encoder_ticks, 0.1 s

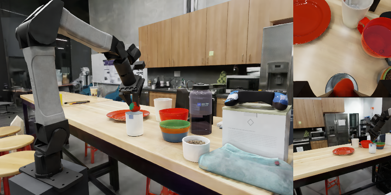R joints -7 87 69 -36 -8 -14, 364 -31 131, 60 6 -80, 16 -99 4, 34. Camera -265 -484 263, 84 52 -13, 52 -85 -3
1971,3032,2834,1633,1961,1884,34

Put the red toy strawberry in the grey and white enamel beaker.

1974,3085,2843,1633,1961,1887,23
